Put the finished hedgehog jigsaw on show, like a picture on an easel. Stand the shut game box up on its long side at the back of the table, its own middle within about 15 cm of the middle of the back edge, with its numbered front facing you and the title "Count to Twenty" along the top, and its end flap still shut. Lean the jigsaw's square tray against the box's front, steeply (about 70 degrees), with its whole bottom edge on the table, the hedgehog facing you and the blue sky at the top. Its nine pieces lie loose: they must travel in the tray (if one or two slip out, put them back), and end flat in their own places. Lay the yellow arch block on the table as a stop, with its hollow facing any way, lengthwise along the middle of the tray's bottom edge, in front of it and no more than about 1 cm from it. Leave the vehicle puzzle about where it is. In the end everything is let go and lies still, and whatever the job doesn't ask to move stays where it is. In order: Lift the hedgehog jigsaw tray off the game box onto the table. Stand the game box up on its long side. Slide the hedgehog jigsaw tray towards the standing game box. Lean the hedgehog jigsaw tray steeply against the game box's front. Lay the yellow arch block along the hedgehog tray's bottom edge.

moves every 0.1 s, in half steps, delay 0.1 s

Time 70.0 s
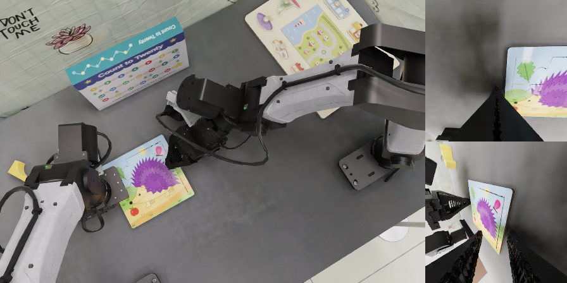C579 R475695276438566457555575537043 L442699259500600496589502545000

R508510502 L526486527507494495500
R506508501 L525486524507494495500
R504506500501498498500 L525490526507494495500
R503504499 L526490527507494495500
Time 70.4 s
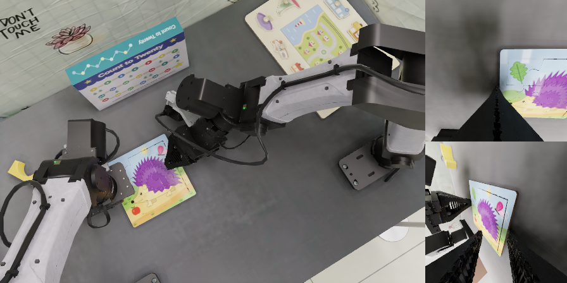C579 R475695276438566457555575537043 L445699261499600496589502545000

R501502498502498501500 L530490529507496495500
L531490527507496492500
L531490527508498491500
R502502501 L531488527509498489500
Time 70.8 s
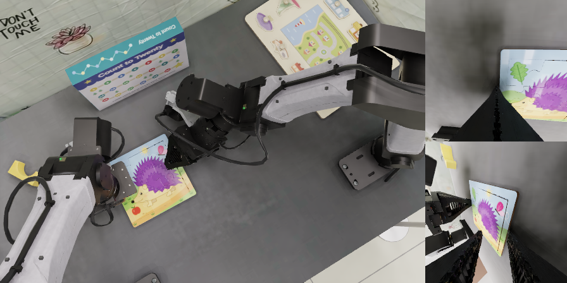C579 R475695276438566457555575537043 L445699261496600495588506547000

L531488527510498487500
R503500502 L531488527510498487500
R500500500500500500500 L500500500500500500500
hold
R500498500
R502496501
R503494502 L503500502
R503494502 L502500504
R506492501 L502500504
R506492501 L504500505
R504492500 L504500505
R504492500 L504500505
R506492501 L504500505
R506492501 L502500504
R506492501 L504500505
R506492501 L504500505
R504492500 L504500505
R504492500 L502500504
R491482495499496506500 L514502512507500492500
R478472490496492514500 L524504523510502487500
R478474490496492514500 L523504520509502489500
R480474491497492512500 L521504519509502489500
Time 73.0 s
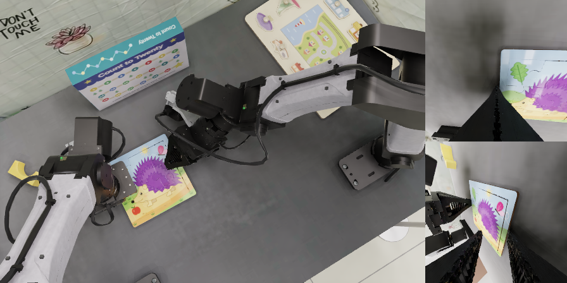C579 R475695276438566457555575537043 L445699261496600494588506547000

R475466491506486522500 L524504523510502487500
R473460487514482531500 L527502525511502485500
R472454484527480541500 L527502525511502485500
R472450481536480550500 L527502525511502485500
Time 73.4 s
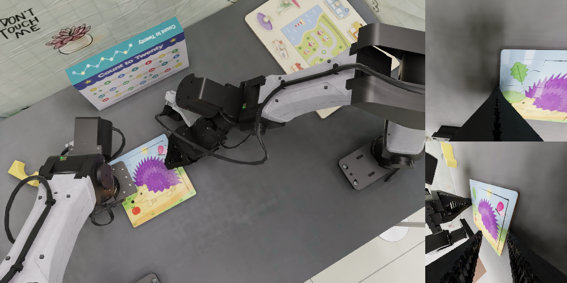C579 R475695276438565456552576539043 L445699261496600494588506547000

R471444479544484560500 L527502525511502485500
R467438477551488564500 L527502525511502485500
R464434475547502562500 L527502525511502485500
R457432475542514556500 L527502525511502485500
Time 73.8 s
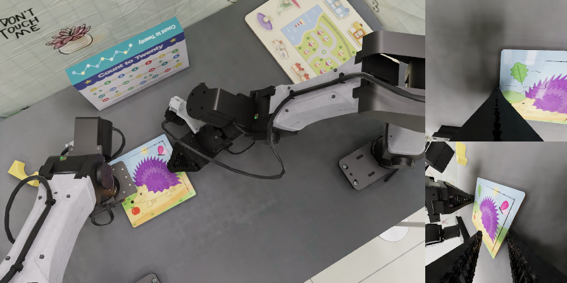C579 R476695275431563464540575553043 L445699261495600494588507547000

R454430476528528548500 L529502526511502485500
R453428478511536541500 L531502527512502484500
R455432481499542534500 L533502526511502481500
R456434484489544531500 L534502524511502481500
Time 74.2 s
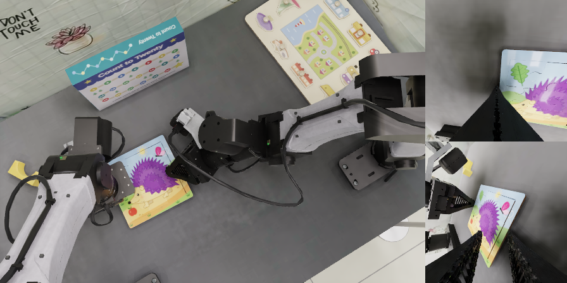C579 R474695274422560485542569559043 L443699260493600494588509547000

R460440486481544528500 L532502521510502483500
R463446488474542529500 L530504520509502484500
R467452493463532527500 L530504520509502484500
R472458496455522527500 L530502520509502484500
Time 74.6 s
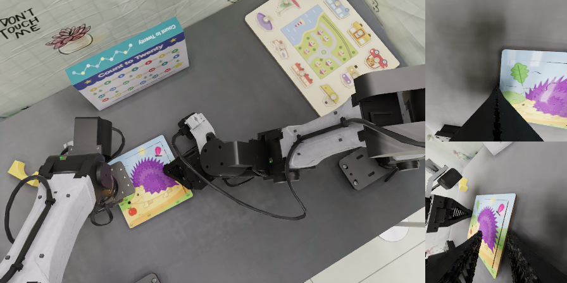C579 R473694275419558504554572544043 L443699260492600494588510547000

R477460496447506527500 L530502520510502483500
R481464494444494530500 L532502521510502483500
R486462492444480525500 L532502521510502483500
R490460490447470520500 L532502521510502483500
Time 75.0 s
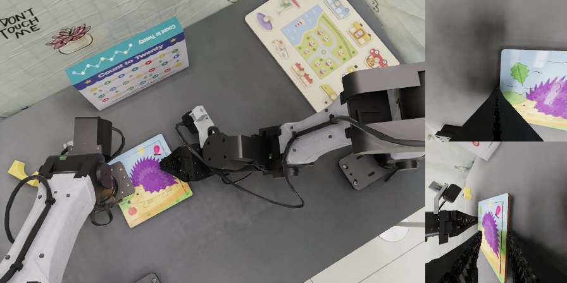C579 R471694277415552495549584523043 L443699260492600494588510547000

R493452484458458517500 L532502521510502483500
R493444480468450519500 L532502521510502483500
R492442474480456519500 L532502521510502483500
R491438472485452522484 L532502521510502483500
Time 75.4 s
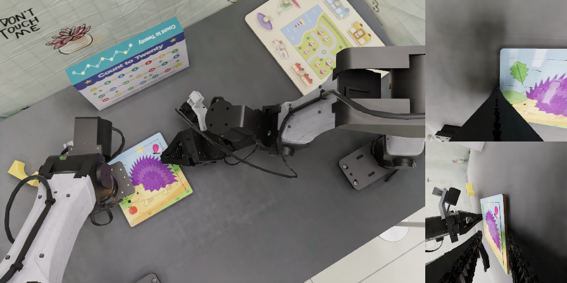C579 R472693278416548474546588513043 L443699260492600494588510547000

R488436472489446524484 L532502521510502483500
R487440479487446523482 L532502521510502483500
R487444479488448521490 L532502521510502483500
R489448475490456517491 L532502521510502483500
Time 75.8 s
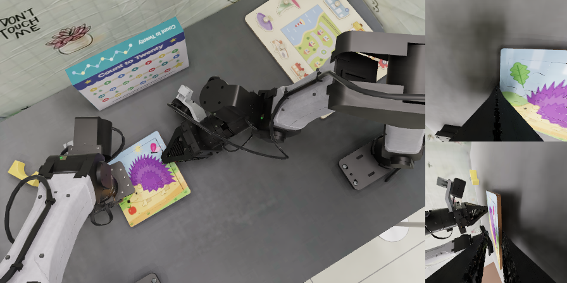C579 R471691277420543458541590514021 L443699260492600494588510547000

R485444470493462517500 L532502521510502483500
R484444475497472517500 L532502521510502483500
R490452481500480516500 L533502519510502483500
R496464486500486512500 L532502521510502483500
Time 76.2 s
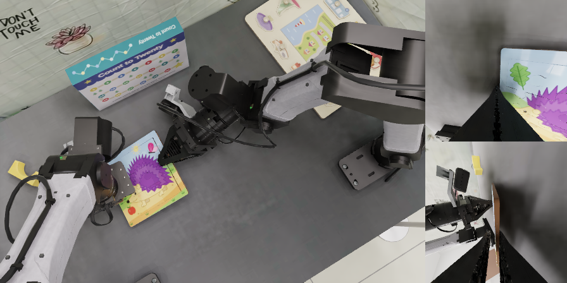C579 R470688275426540446538591515015 L443699260492600494588510547000

R495464488500488512500 L530502520510502483500
R494462490501488514500 L530502520510502483500
R492460491501488514500 L530502520510502483500
R492460491501490514500 L530502520510502483500
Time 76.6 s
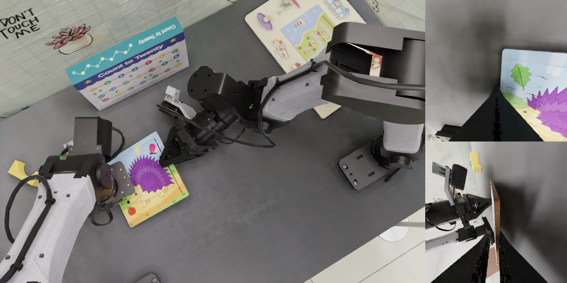C579 R470688275427540445539591515015 L443699260492600494588510547000

R491460492501490514500 L530502520510502483500
R491460492503490515500 L530502520510502483500
R491460492503490515500 L530502520510502483500
R491460492503490515500 L530502520510502483500
R491460492501490514500 L530502520510502483500
R491460492501490514500 L530502520510502483500
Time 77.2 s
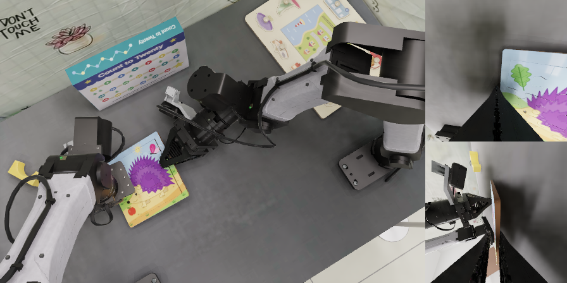C579 R470688274427540444539591515015 L443699260493600494588509547000

R491462495501492514500 L530502520510502483500
R493466496502494513500 L530502520510502483500
R493466496502494513500 L530502520510502483500
R493466496502494513500 L530502520510502483500
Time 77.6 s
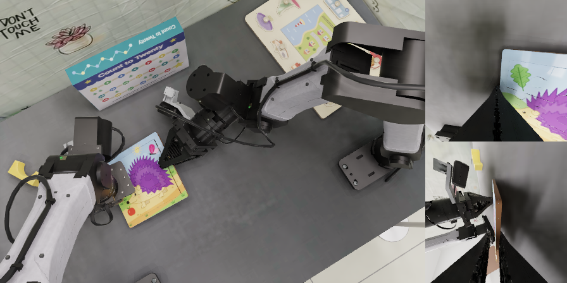C579 R470688274428539443537591516015 L443699260493600494588509547000

R493466496502494513500 L530502520510502483500
R493466496502494513500 L530502520510502483500
R492466498502494513500 L530502520510502483500
R492468498500496512500 L530502520510502483500
R492470498501498510500 L530502520510502483500
R493472500501498510500 L530502520510502483500
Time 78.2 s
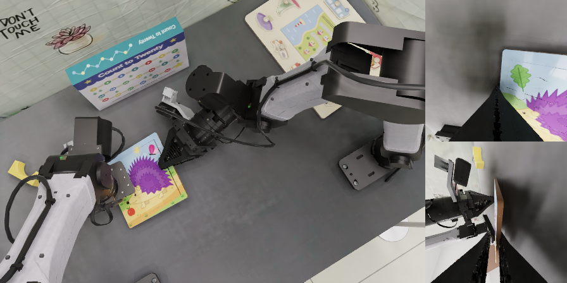C579 R470687274428538442536592516015 L443699260493600494588509547000

R493472500501498510500 L530502520510502483500
R493472500501498510500 L530502520510502483500
R493472500501498510500 L530502520510502483500
R493474500501498510495 L506502501503500495500
R495476501502500508495 L479500484494498506500
R494478503502500508500 L479500484494498506500
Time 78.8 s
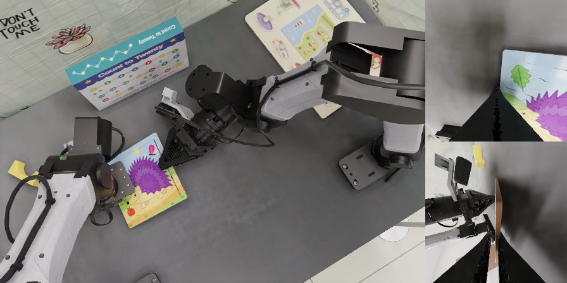C579 R470687273428538441536592516011 L443699260493600494588509547000

R494478503502500508500 L481496485
R495480504502500508500 L477490487498500503500
R495480504502500508495 L471482486
R495480504502500508495 L474474485501500503500
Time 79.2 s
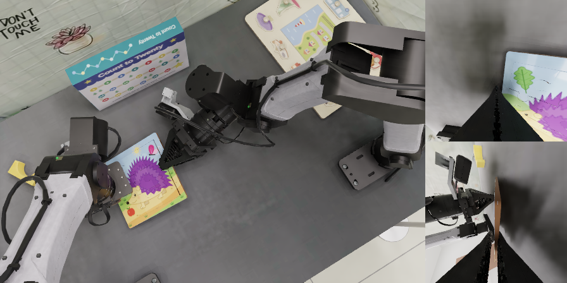C579 R470687273428538441535592516009 L442699260493600494588509547000

R495478504502500508493 L473460482
R495474504500500507495 L473446480
R497468505506500510500 L472442477
R499464506510498515500 L474444478498504503500
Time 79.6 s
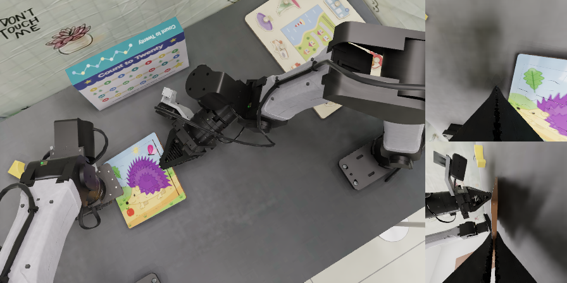C579 R470686273428537441534592517005 L438697259493600494587509548000

R505460507517496519496 L472442477501506503500
R511464509521496519496 L471440474502508504500
R522468510526494522496 L464436470504508505500
R531476513531494522496 L462438469503510506500
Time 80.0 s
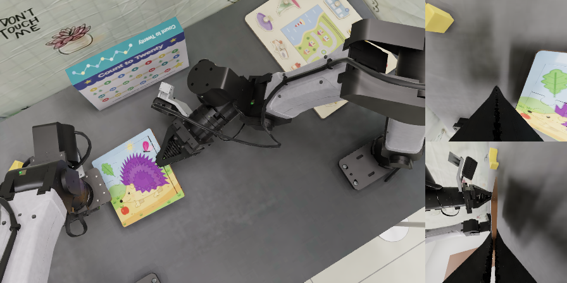C579 R469679274426534442523594525005 L434691256493600495588508547000

R542482519533494523496 L461444471501510505500
R544486523534494522496 L465448473501510505500
R547484531534492524496 L468454479502508504500
R546480536534490524496 L471456486504508505500
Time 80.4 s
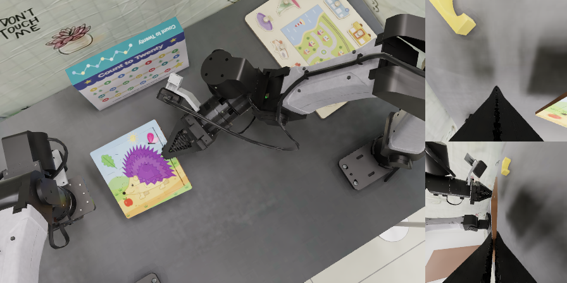C579 R473673277423532445509591540005 L428686253492600497589509545000

R549482544534490524496 L476460493504508505500
R549486547534488524496 L479460500505506503500
R546492552535488523496 L484460504505504503500
R545500554535486523496 L487458506507502504500
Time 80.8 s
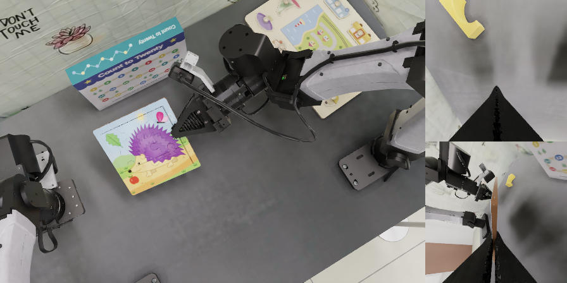C579 R478667286419529448494583556005 L425684253491600498590509543000

R540506560534484522496 L494458503505500503500
R533506563534484524496 L497458501
R521510568533482526496 L499452497506496501500
R510516570534482529496 L502450492506496501500
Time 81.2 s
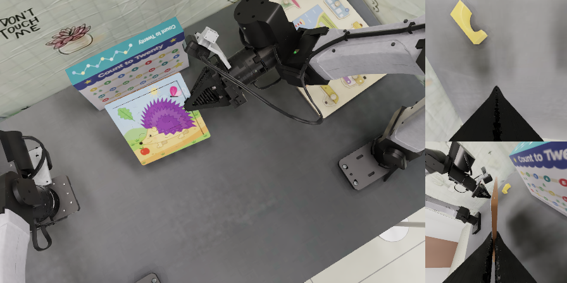C579 R483665301417527451479567571005 L424681254490600500590509542000

R502536568532482525496 L504446486507494500500
R501550563529482521496 L505442482507492500500
R498552552526484519496 L505442480505490499500
R496550544523484520496 L506446478505492499500
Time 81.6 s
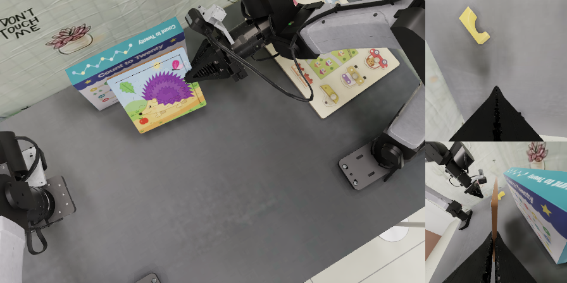C579 R482669314416524451467549581005 L423676253489599502590509543000

R499538522514488512496 L505458480505492499500
R498534515512488511496 L505460482505492499500
R496530514512490511496 L504460484505492499500
R495532518510492510496 L501460487505490499500
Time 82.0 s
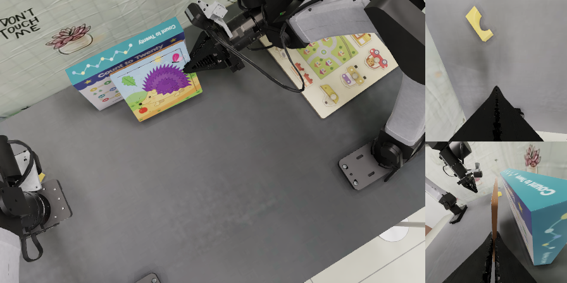C579 R481672317417523449460539583005 L423673251489599501589509544000

R496536516507494508496 L500462488506490497500
R498534511504494505496 L503466490506492497500
R497532510 L507470492505494499500
R499530506 L508472493505496499500
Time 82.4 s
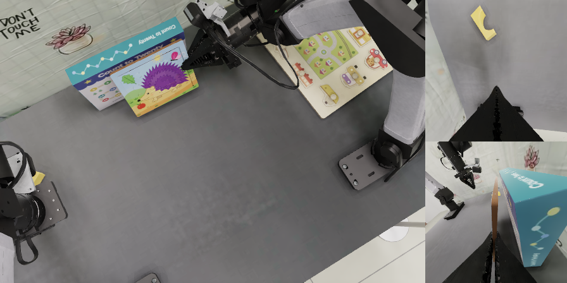C579 R480675320417522449457532584005 L422672250490599501588509547000

R500534504494498499496 L507472495507496500500
R503538502492498498496 L506472497507496500500
R503532502493498496496 L506472497507496500500
R504532500491498495496 L506472497507496500500
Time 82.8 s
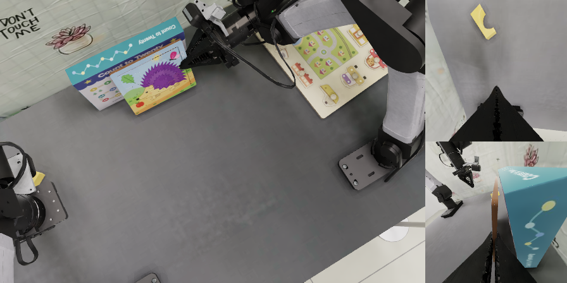C579 R479677321417521449456530584005 L422672250490600501588509547000

R503530499493498496496 L506472497507496500500
R504532498491498495496 L506472497507496500500
R505528499491498495496 L506478497507496500500
R505524499493498496496 L505488496
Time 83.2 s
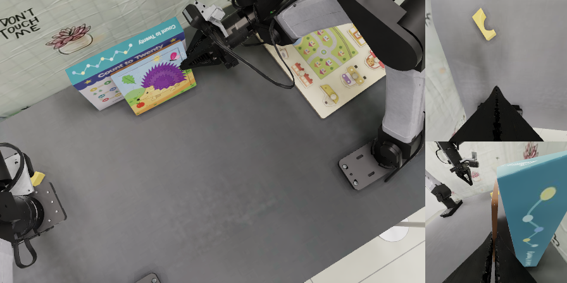C579 R479678321417521449456530584005 L423669250490599503588508547000

R505522499493498496496 L502498497
R504522498493498496496
R504522498493498496496
R504522498491498495496
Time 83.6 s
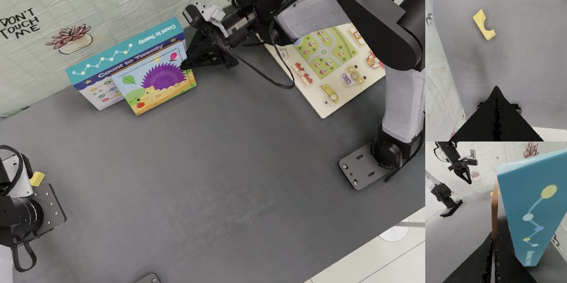C579 R479679321417521449456530584005 L423668250490599504588507548000

R504522498491498495496
R505522499491498495496
R506522497491498495496
R506524497491498495496
R506524497491498495496
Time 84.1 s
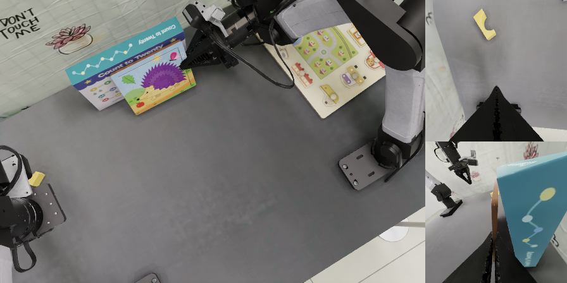C579 R479678321417521449455530584005 L423668250490599504587507548000

R506524497491498495496
R506524497491500495496
R506524497491500495496
R504520498491500495496
R505516496491500495496
R506518497491500495496
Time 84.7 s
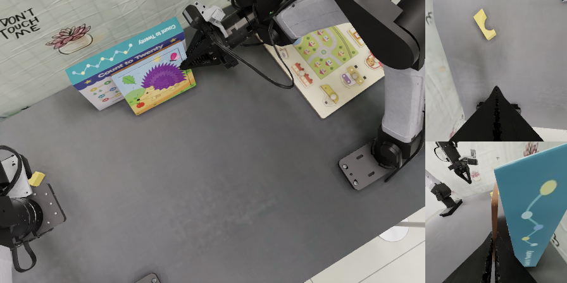C579 R479679322417521448455529584005 L423668250490599504587507548000

R506518497491500495496
R507518495491500495496
R507518495490500494496
R507520495491500492496
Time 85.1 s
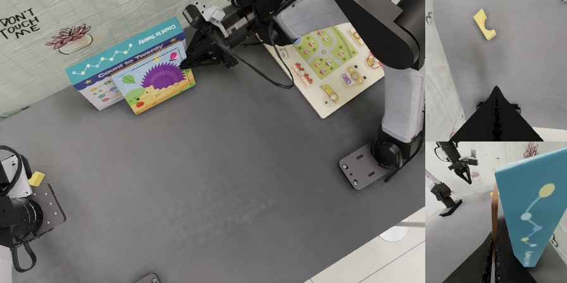C579 R479679322417521449455529585005 L423668250490599504587507548000

R507520495491500492496
R507520495491500492496
R507520495489500491496
R509522492485500489496
R511524488484500488496
R512528484480500486496
R513532482476500486496
R514536483478500485496
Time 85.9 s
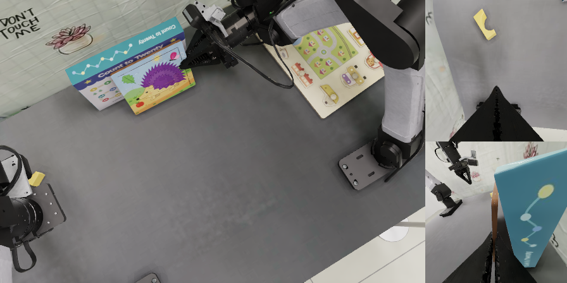C579 R479679322417520448455530584005 L423668250490599504587507548000

R514538483480500486496
R514534483484498488496
R514530483485498489496
R513530485485498489496
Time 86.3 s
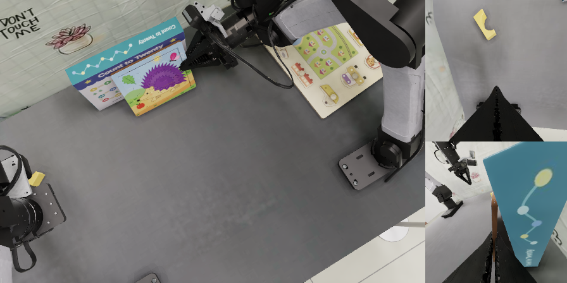C579 R479680321417520448455533583005 L423668250490599504587507548000

R513528485485500489496
R513528485485500489496
R513528485485500489496
R513528485487500490496
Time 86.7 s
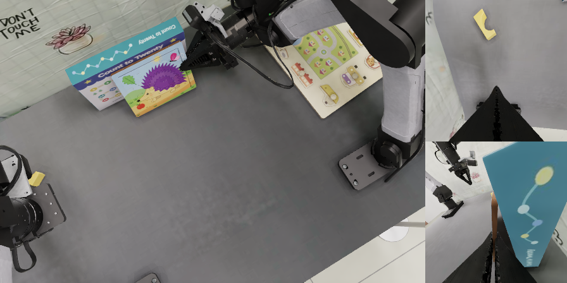C579 R479680321417520448455533583005 L423668250490599504587507548000

R513530485487500490496
R513530485487500490496
R513530485487500490496
R513528485485500489496
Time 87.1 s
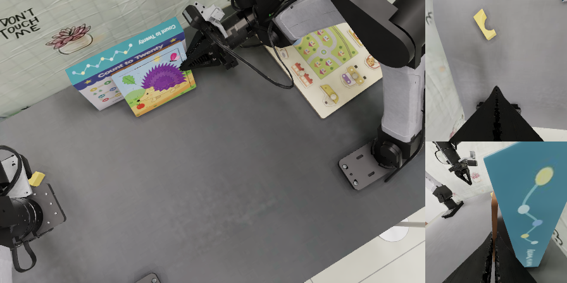C579 R479680321417519448455533583005 L423668250490599504587507548000

R513530485485500489496
R513530485485498489496
R513530485487498490496
R513530485488498489496
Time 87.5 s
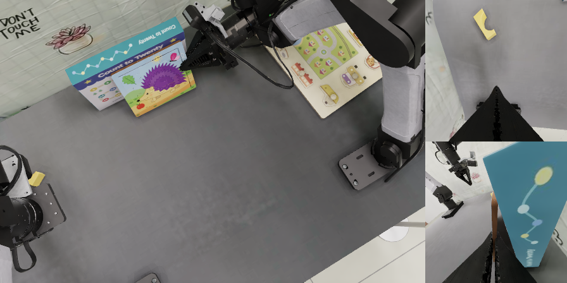C579 R479680321417519448455533583005 L423668250490599504587507548000

R512528486488500489496
R512528486488500489496
R512528486488500489496
R512528486488500489496
R512528486488500489496
R512528486488500489496
R512528486488500489496
R512526486488500489496
R509522489489500491496
R507518492491500492496
